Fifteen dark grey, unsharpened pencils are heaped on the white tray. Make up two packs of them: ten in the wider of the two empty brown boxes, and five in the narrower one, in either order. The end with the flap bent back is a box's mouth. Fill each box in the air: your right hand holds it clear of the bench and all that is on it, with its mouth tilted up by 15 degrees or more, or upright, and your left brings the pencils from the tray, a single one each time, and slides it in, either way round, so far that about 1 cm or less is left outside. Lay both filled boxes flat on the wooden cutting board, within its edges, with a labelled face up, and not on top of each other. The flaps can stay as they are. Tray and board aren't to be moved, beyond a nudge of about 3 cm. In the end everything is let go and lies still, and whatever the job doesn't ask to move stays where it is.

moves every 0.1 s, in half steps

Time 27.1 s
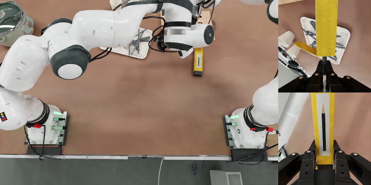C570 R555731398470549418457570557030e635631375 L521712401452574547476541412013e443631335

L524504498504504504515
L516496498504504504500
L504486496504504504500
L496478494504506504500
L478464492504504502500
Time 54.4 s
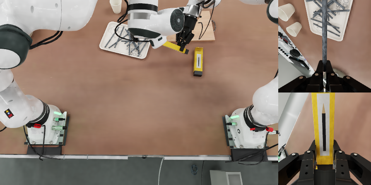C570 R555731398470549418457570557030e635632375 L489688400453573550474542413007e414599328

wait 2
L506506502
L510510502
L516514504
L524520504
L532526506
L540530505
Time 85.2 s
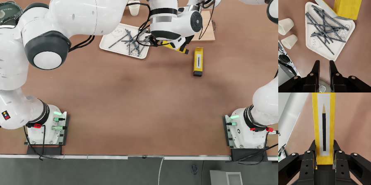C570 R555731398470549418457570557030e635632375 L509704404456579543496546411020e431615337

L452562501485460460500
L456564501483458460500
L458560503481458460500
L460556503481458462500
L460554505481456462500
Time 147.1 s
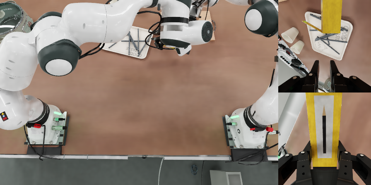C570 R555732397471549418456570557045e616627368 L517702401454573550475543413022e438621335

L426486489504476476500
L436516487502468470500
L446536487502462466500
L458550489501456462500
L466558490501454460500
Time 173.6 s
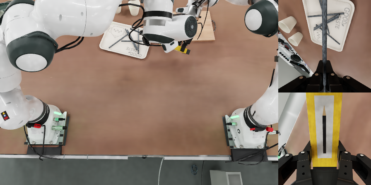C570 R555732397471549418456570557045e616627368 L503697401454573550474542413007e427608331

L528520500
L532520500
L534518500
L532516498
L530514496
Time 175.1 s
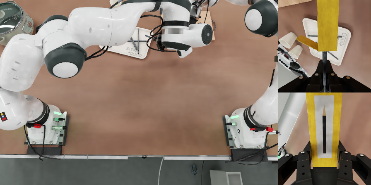C570 R555732397471549418456570557045e616627368 L522710401455575549475541413007e441627335

L528508498502500502514
L520502498502500502513
L514498498504500502513
L508494496
L498486494
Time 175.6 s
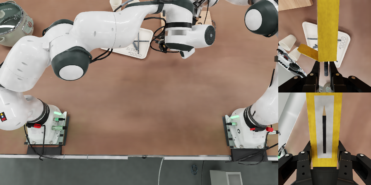C570 R555732397471549418456570557045e616627368 L524712401455575548475541412020e444631335

L490480494
L474466492
L456452493502502502500
L434448499498506502500
L414450507492510500500
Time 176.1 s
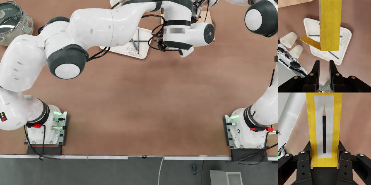C570 R555732397471549418456570557045e616627368 L521707402454574549474541413020e441627335

L404468523484514496500
L398488533476518494500
L416502515478514494500
L426522515474514492500
L436536517472518492500
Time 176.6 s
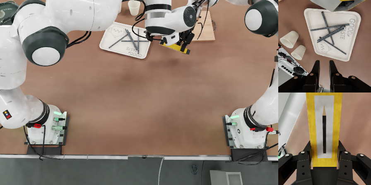C570 R555732397471549418456570557045e616627368 L508705412460579546465533412020e429614339

L446540517470518492500
L444544525468520490500
L444544531466520490500
L450540527470520490500
L450540529470522488500
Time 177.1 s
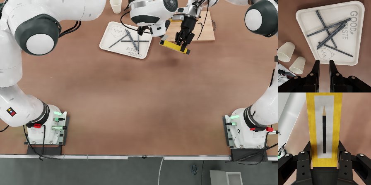C570 R555732397471549418456570557045e616627368 L500714423468587537452519414020e422612345

L452540529468524488500
L456534519470520488500
L456534525470522488500
L458538529470524486500
L466536522474522486500
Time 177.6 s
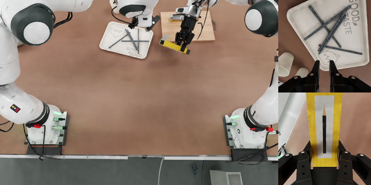C570 R555732397471549418456570557045e616627368 L491721433477593527438507422020e415612352

L466542528474524486500
L468548532472526484500
L476544524474522486500
L476546532474524484500
L477548538474526482500
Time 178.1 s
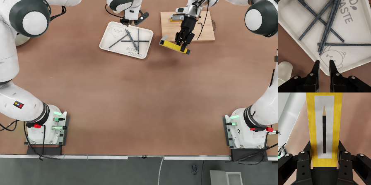C570 R555732397471549418456570557045e616627368 L483728442484597517425500434020e409615359

L486540532478522482500
L485544540478524482500
L485546544476526480500
L494536532480520482500
L496540532482518484500
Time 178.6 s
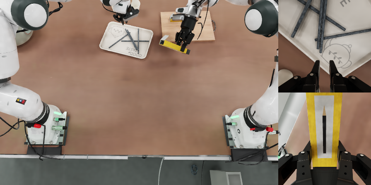C570 R555732397471549418456570557045e616627368 L476736451492599508414497449020e404621367

L498544530482516484500
L504548522484514486500
L504550516486510486500
L510550504488506488500
L514546496490502490500
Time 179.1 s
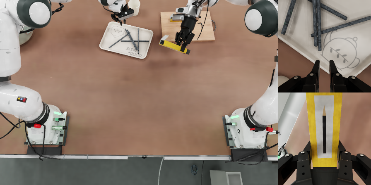C570 R555732397471549418456570557045e616627368 L473745457496600502409498458020e402628373

L520542492492498492500
L520536492494496492500
L520528494496496492500
L518524494498496492500
L516520494498498494500
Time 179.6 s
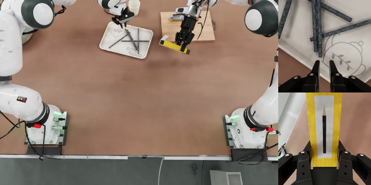C570 R555732397471549418456570557045e616627368 L473751456498600500409498458020e402632376

L514520494498498494500
L512516496
L512516498
L512518498
L510516498
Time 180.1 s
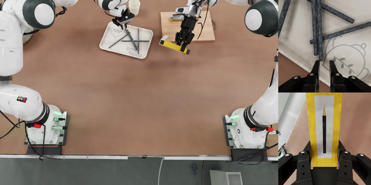C570 R555732397471549418456570557045e616627368 L474753456499600499409498458020e402634376

L510514498
L510510498
L508508500
L508506500
L508504500
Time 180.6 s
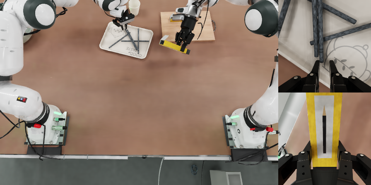C570 R555732397471549418456570557045e616627368 L474754456499600500409499458020e402634376

L506504498
L506504498
L504502496
L504500496
L502500496
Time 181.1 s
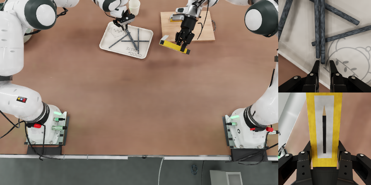C570 R555732397471549418456570557045e616627368 L475755456500600499410500457020e403635376

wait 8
L500496498
L500496498
L502496494
L504496490
L506496484
L506496482
L504498482
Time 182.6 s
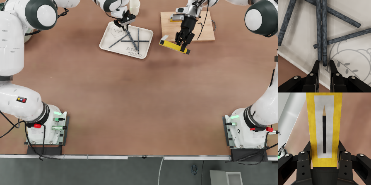C570 R555732397471549418456570557045e616627368 L476755455500600499409500458020e403635376

L502498482
L500498484
L498498484
L496500486
L496504488
L496504488
L496502488
L496502490
L496502490
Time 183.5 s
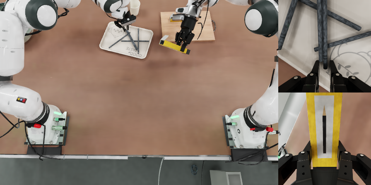C570 R555732397471549418456570557045e616627368 L477756454501600499409500459020e404634376

L494500490
L494498494
L494498496
L494496500
L496498500
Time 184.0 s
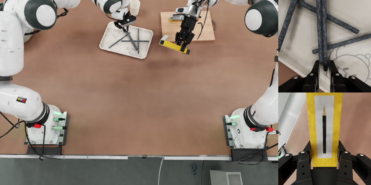C570 R555732397471549418456570557045e616627368 L477755453500600499409500458020e403633376

hold
hold
hold
hold
hold
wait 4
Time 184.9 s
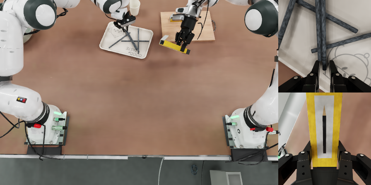C570 R555732397471549418456570557045e616627368 L476755453500600499410500457020e403633376

L502502502500500500480
L502502502500500500480
L502502502500500500482
L502502502500500500493
L502502502500500500493
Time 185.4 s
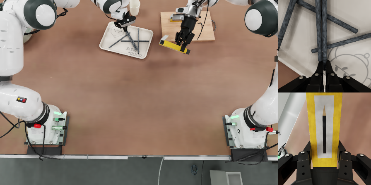C570 R555732397471549418456570557045e616627368 L476755453500600499410500457007e403633376

L502502502500500500493
hold
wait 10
L500496502
L498490500
L498472496502498502493
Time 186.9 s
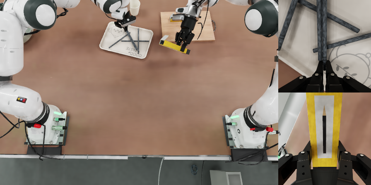C570 R555732397471549418456570557045e616627368 L477755453501600500410500457007e403633375

L498456490504494504493
L500434476508488508493
L495414462512482512493
L493404442518474518493
L489400426524470524493
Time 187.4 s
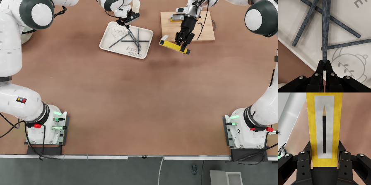C570 R555732397471549418456570557045e616627368 L481746451498600506415502447007e404627372

L483402416528466526493
L477406416530464528493
L473408418532464526493
L471408424534464524493
L471406426536464522493
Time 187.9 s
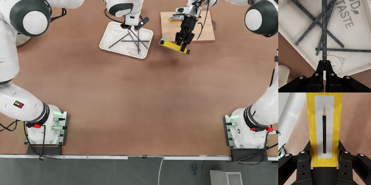C570 R555732397471549418456570557045e616627368 L484732438482596522429503429007e410614358

L471406426538466521493
L475400422538466517493
L477396420538466513493
L479390414536464510493
L479384410536462506493
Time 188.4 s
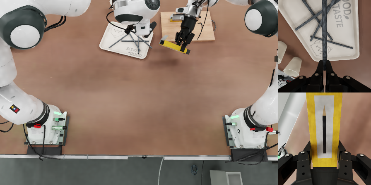C570 R555732397471549418456570557045e616627368 L485716423467587537446515417007e413605344

L479378406536462504493
L481374402536462502493
L487380404536464500493
L493386408534468498493
L501410424528474498493
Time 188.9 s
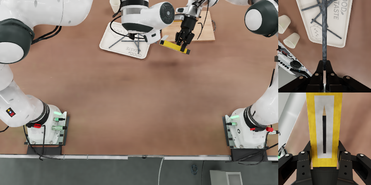C570 R555732397471549418456570557045e616627368 L488695406458578547467535412007e413599332

L507428438522478498493
L507454462514486500493
L508472480508492502493
L506484492504496502493
L500492496
